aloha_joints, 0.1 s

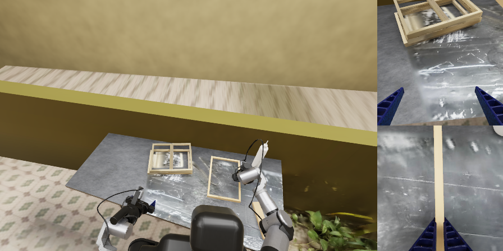R joints -59 -41 33 -67 -45 73 -59, 576 -270 57, 47 -3 -88, -8 -100 -1, 11. L joints 25 36 26 -143 55 58 96, 345 313 154, 80 -22 -56, -28 -96 -1, 103. Camera -114 60 1245, 70 4 -71, 9 -100 3
[0.430, 0.633, 0.457, -2.501, 0.966, 1.020, 1.683, 1.00, -1.030, -0.723, 0.583, -1.163, -0.788, 1.270, -1.025, 0.11]

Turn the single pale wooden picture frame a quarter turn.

[0.430, 0.633, 0.457, -2.501, 0.966, 1.020, 1.683, 1.00, -0.994, -0.728, 0.586, -1.269, -0.725, 1.334, -0.869, 0.00]
